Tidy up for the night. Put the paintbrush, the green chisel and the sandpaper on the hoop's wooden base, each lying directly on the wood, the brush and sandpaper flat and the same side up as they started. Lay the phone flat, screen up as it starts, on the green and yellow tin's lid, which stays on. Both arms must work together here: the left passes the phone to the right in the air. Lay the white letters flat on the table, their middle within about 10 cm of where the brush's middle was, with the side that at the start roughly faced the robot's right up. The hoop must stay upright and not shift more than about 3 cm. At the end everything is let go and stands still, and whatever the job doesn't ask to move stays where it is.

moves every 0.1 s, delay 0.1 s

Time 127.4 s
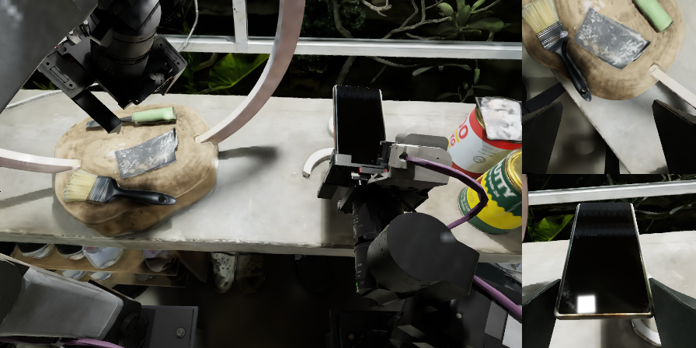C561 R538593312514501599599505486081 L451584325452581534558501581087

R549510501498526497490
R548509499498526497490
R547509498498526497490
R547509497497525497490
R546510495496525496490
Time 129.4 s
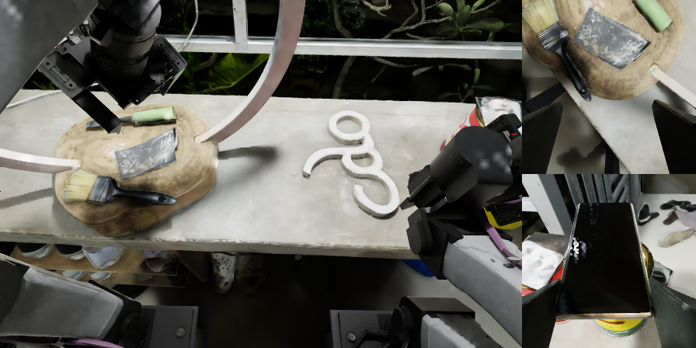C561 R601600307597501524524512404081 L451584325452581534558501581087

R500517502491501501490
R500512501493501500490
R500512501494501500490
R500512500493501500490
R500514499491501500490
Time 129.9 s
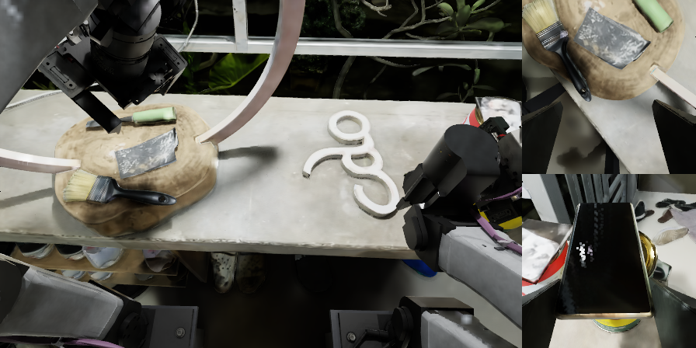C561 R601605308597503524524506403081 L451584325452581534558501581087

R500514499491501500490
R500512499493501500490
R500509498494501500490
R500507498495501500490
R500506498496501500490
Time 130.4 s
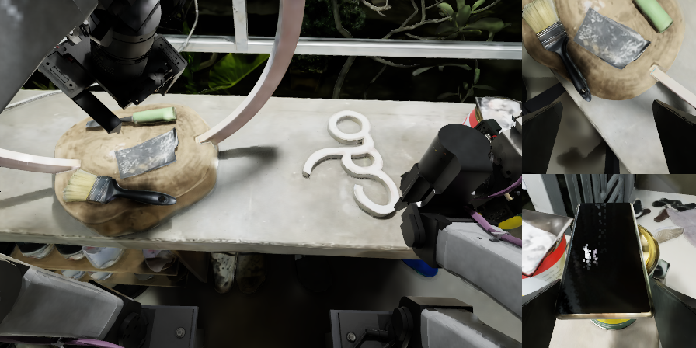C561 R601607309597504524524502403081 L451584325452581534558501581087

R500506498496501500490
R500506498496501500490
R500505498496501500490
R500504498497501500490
R500504498497501500490
R500503498
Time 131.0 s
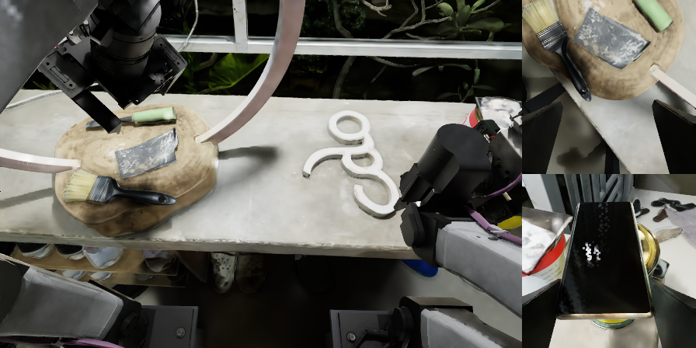C561 R601608309597504524524501403081 L451584325452581534558501581087

R500503498
R500502498
R500502498
R500502498
R500502498
R500502498
R500502498
R500502498
R500502498
R500502498
R501501498
R501501498
R500501498
R500501498
hold
R500501498500500500514
